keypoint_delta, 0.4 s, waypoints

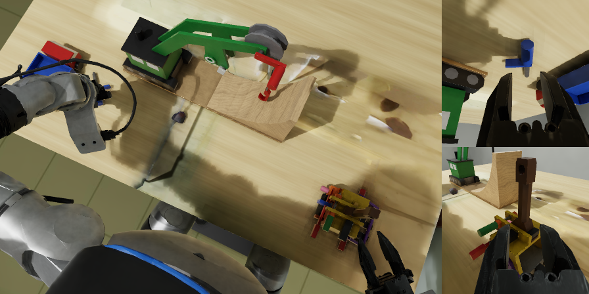R 257 610 -32, -33 1 94, 94 1 33, 30. L -258 662 254, -9 93 36, -97 1 -25, 28. Camera 712, 0 98 21, 100 0 0

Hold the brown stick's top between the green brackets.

R500500500496500499504500502 L498500500493500498502501500
